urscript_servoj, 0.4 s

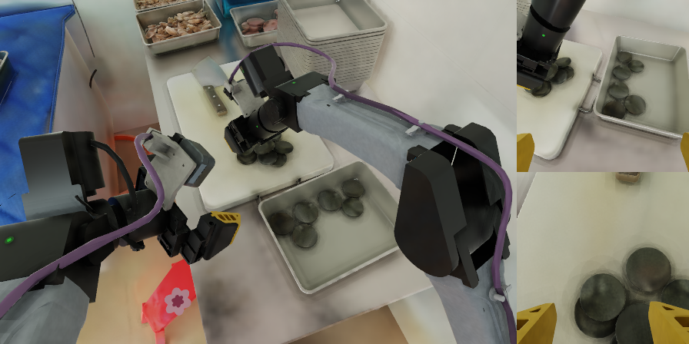R joints 35 137 120 -38 -5 -3, 487 125 89, 43 40 -81, 64 -77 -4, 57. L joints 14 54 46 -42 51 42, 254 158 218, 57 -67 -48, -75 -66 2, 93. Camera 27 81 593, 58 3 -81, 3 -100 -1
servoj([0.6045, 2.3886, 2.0951, -0.6585, -0.0868, -0.0516]) # right
rq_move(100) # right
servoj([0.2369, 0.9428, 0.8041, -0.7372, 0.8973, 0.7266]) # left
rq_move(0) # left

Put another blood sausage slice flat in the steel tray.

servoj([0.6117, 2.4600, 2.0909, -0.5931, -0.0797, -0.0499]) # right
